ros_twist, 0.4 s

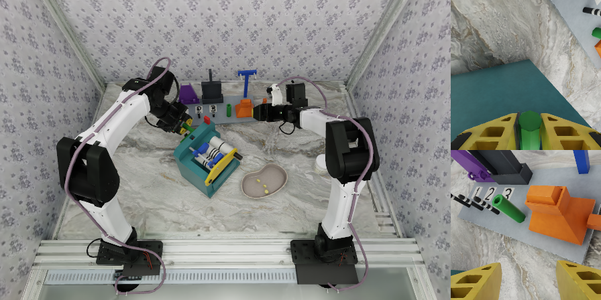R 497 -126 101, 48 67 -56, 46 -74 -50, 40. L 383 136 169, 19 -38 -91, 71 -58 39, 15. Camera -112 -3 855, 50 1 -86, 0 -100 -1

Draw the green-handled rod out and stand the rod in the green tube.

right_twist: {linear: {x: 0.000, y: -0.001, z: 0.002}, angular: {x: 0.01, y: 0.00, z: 0.01}}
right_gripper: {position: 0.040}
left_twist: {linear: {x: 0.000, y: 0.006, z: 0.019}, angular: {x: -0.21, y: -0.26, z: 0.02}}
left_gripper: {position: 0.000}
